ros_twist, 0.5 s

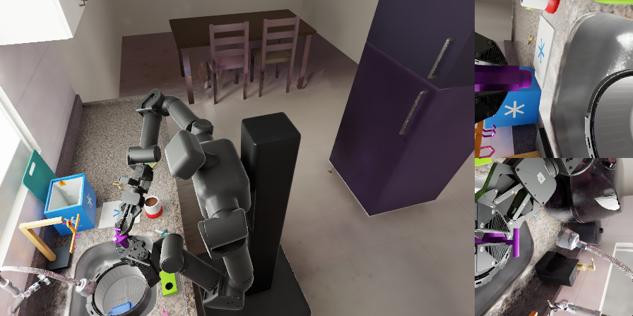R 377 -10 201, 46 78 -42, 86 -51 1, 14. L 378 -2 138, 46 -76 -46, 86 51 1, 33. Camera 96 690 1164, -19 -70 -69, -96 26 0

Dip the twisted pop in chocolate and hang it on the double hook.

right_twist: {linear: {x: -0.002, y: 0.001, z: 0.000}, angular: {x: 0.01, y: 0.00, z: -0.64}}
right_gripper: {position: 0.000}
left_twist: {linear: {x: 0.001, y: 0.000, z: 0.000}, angular: {x: 0.00, y: -0.01, z: 0.32}}
left_gripper: {position: 0.000}
